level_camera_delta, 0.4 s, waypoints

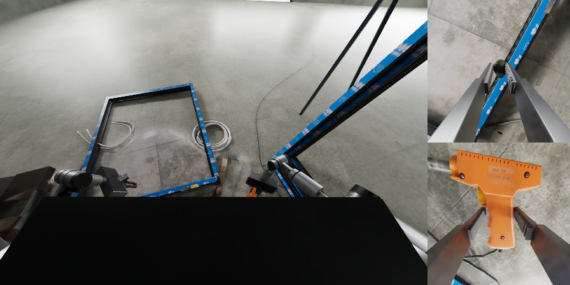R 263 894 227, -6 99 -16, -92 1 40, 44. L -436 748 230, 23 95 21, 67 0 -74, 20. Base. Camera 946, 0 82 57, 100 0 0

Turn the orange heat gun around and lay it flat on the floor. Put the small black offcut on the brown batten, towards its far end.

R497502500500486500456 L498495513501498500489 B500500500
